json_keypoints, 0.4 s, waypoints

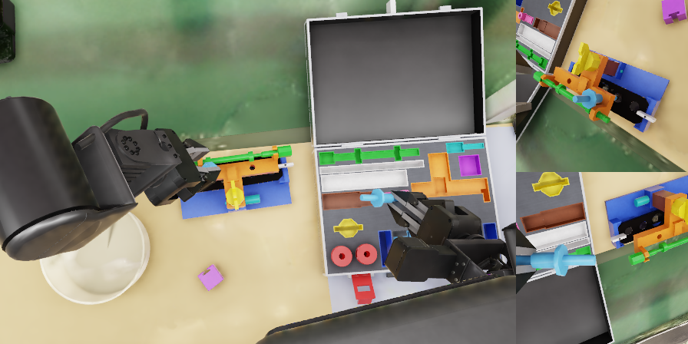R 208 -178 179, 62 24 -75, 76 -41 50, 9. L 320 101 237, 10 -42 -90, 95 32 -4, 26. Camera 190 50 904, 15 -3 -99, -22 -98 0
{"right": {"points": [133.9, -207.4, 268.5, 197.4, -172.5, 171.8, 219.5, -184.3, 186.4]}, "left": {"points": [307.3, 151.3, 344.9, 341.4, 108.0, 235.9, 297.8, 93.3, 237.8]}}

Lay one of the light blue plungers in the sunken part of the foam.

{"right": {"points": [113.4, -249.7, 240.4, 152.3, -228.9, 128.4, 170.2, -234.4, 135.3]}, "left": {"points": [314.7, 142.9, 310.8, 347.4, 126.6, 194.2, 305.6, 106.7, 194.5]}}
